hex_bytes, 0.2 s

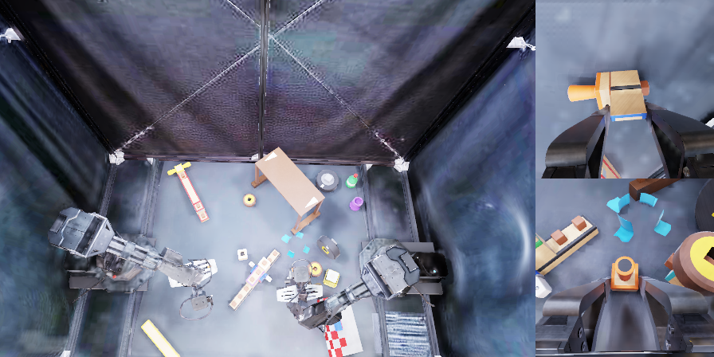R 136 1224 192, -7 70 71, 100 1 9, 31. L -208 1191 206, -9 97 23, -94 -1 -33, 30. Camera 1245, 3 91 42, 100 -3 0

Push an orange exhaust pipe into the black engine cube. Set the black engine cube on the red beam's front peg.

8947EE7858457F57FDB487D781F77D7BA81E7B2B45
